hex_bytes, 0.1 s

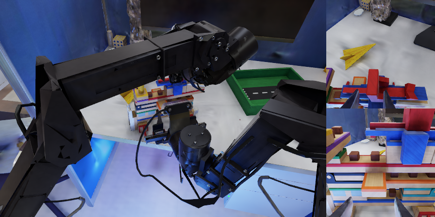R 23 427 405, -30 9 95, 95 0 30, 48. L 50 306 465, -27 50 82, 95 1 31, 28. Camera 536, 2 71 71, 100 -3 0

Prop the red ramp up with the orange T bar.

80080080080080080075B7FF7FF816800800800AF2
